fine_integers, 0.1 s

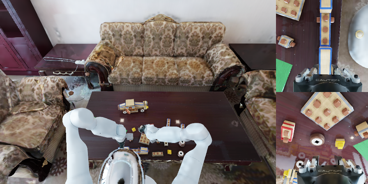R 614 -31 96, 61 34 -72, -48 88 0, 43. L 406 113 82, 0 1 -100, -100 -5 0, 31. Camera -81 -59 1262, 70 4 -71, 3 -100 -3
61383,-3141,9614,-5943,23128,2430,4264,40589,11259,8194,-22693,21615,37,3106

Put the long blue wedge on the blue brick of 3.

61406,-3159,9591,-5941,23128,2430,4339,40557,11262,7784,-22730,21617,50,0
